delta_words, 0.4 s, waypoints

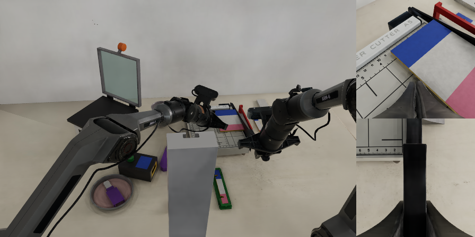R 241 575 566, -3 95 32, 100 1 8, 18. L 116 588 742, 47 64 60, 79 0 -62, 0. Camera 603, 0 62 79, 100 0 0

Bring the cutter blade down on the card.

R left 1 down 22 near 2 tipnear 1 ccw 1 tipright 1 close 18 L up 1 tipaway 0
